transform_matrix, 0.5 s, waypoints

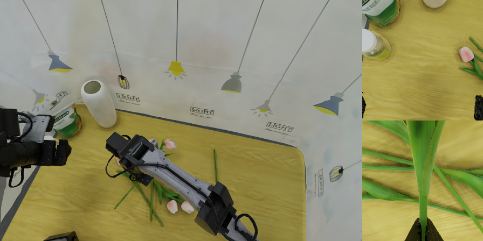R 250 119 92, 3 5 -100, -54 -84 -5, 5. L 257 359 270, 46 0 -89, 1 -100 1, 94. Camera 25 -14 895, 50 1 -87, 7 -100 2
right matrix: 0.844 -0.536 0.028 0.250 -0.537 -0.842 0.047 0.119 -0.002 -0.054 -0.999 0.092; gripper: 0.005
left matrix: 0.887 0.007 0.462 0.257 0.009 -1.000 -0.002 0.359 0.462 0.006 -0.887 0.270; gripper: 0.094

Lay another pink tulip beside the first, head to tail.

right matrix: 1.000 -0.006 -0.026 0.237 -0.007 -1.000 -0.022 -0.041 -0.026 0.022 -0.999 0.094; gripper: 0.001
